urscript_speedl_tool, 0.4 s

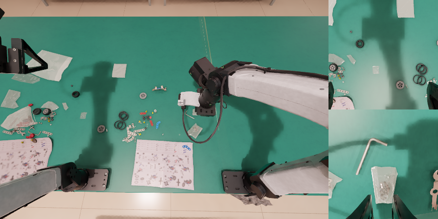R 144 510 217, -3 100 6, 9 -6 99, 22. L -348 242 224, 2 89 46, 100 0 -4, 98. Camera 556, -1 92 39, 100 1 0

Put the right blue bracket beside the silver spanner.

speedl(in_tool([0.046, -0.267, -0.010, 0.06, 0.10, 0.83]), a=5) # right
rq_move(196) # right
speedl(in_tool([0.000, 0.000, 0.000, 0.00, 0.00, 0.00]), a=5) # left
rq_move(0) # left
